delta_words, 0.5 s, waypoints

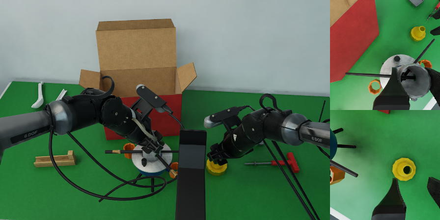R 159 657 494, -18 92 34, 89 0 46, 51. L -30 580 486, 42 83 36, 65 0 -76, 46. Camera 752, 0 70 71, 100 0 0

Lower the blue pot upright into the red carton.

R right 0 tipaway 0 open 1 L left 14 up 128 away 3 tipaway 6 ccw 1 tipright 5 close 45
